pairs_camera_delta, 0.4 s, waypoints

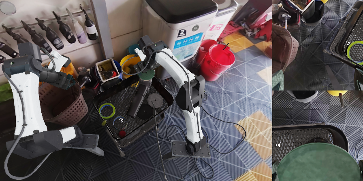R 50 -123 875, -17 25 95, 85 -46 27, 96. L -332 -53 689, 17 7 98, 92 36 -18, 83. Camera 861, 2 -48 -88

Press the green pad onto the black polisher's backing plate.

R: position x=+0 y=+14 z=+20 rotation rx=-2.0 ry=+0.6 rz=-1.0 grip=-10 | L: position x=+0 y=+0 z=+0 rotation rx=+0.0 ry=-0.1 rz=-0.1 grip=+1
